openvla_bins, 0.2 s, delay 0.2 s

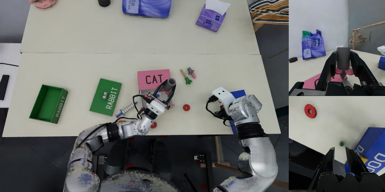R 308 70 649, -7 25 96, 85 -49 19, 27. L 90 -40 561, 55 -83 -4, 83 55 -3, 30. Camera 691, 3 -27 -96

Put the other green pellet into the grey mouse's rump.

129 129 128 127 130 128 86 128 128 128 128 128 128 0
